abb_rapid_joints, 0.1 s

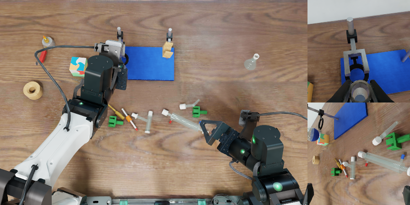R joints 11 32 15 -20 -24 48, 214 -140 142, 64 54 -55, -11 -64 -76, 92. L joints -19 82 45 7 -7 -3, 408 134 186, 85 -16 -51, -19 -98 -2, 20. Camera 31 33 906, 32 -1 -95, -1 -100 1
T_ROB_R: MoveAbsJ [11.2,31.8,15.2,-20.1,-24.4,48.3], vmax, fine, tool0;
T_ROB_R: g_MoveTo 92.0;
T_ROB_L: MoveAbsJ [-19.4,82.5,44.7,6.8,-6.7,-3.0], vmax, fine, tool0;
T_ROB_L: g_MoveTo 20.0;

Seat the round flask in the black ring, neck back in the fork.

T_ROB_L: MoveAbsJ [-18.9,83.5,46.4,7.0,-6.1,-3.1], vmax, fine, tool0;
T_ROB_L: g_MoveTo 0.0;
